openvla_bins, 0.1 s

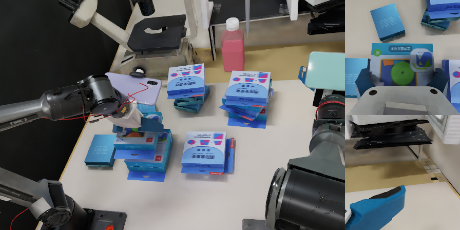R 407 -100 779, 44 -52 73, 89 17 -42, 128. L -94 42 880, 23 21 95, 97 -2 -23, 115. Camera 761, -21 -64 -74

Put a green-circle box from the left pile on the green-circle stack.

128 128 128 128 128 128 254 130 135 137 128 129 129 158
